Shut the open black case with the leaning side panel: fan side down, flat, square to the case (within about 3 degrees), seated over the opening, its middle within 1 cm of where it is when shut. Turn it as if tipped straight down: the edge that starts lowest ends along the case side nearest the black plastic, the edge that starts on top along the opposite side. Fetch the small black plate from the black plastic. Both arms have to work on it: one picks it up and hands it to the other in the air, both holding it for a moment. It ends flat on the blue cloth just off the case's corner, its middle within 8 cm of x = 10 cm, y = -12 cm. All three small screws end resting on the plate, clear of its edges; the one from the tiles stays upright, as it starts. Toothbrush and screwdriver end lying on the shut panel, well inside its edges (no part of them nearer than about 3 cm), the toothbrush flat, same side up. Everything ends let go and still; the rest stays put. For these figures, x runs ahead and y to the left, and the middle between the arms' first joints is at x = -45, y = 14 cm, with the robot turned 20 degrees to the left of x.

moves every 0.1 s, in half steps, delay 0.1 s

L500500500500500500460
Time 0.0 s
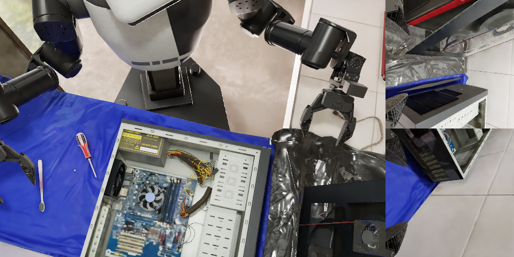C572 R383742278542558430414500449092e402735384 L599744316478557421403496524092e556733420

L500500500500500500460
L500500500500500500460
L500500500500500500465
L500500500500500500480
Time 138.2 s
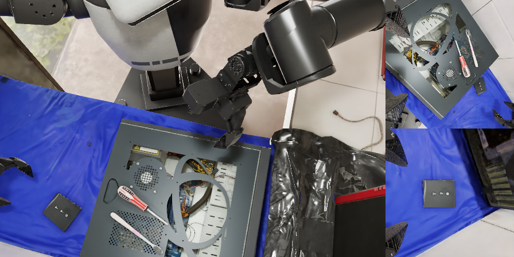C572 R372767286538589474444500417092e347657371 L509692311463589475443500582093e592634365

hold
hold
hold
hold
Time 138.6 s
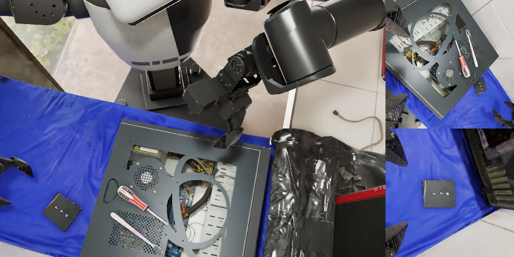C572 R372767286538589474444500417092e347657371 L509692311463589475443500582093e592634365

done
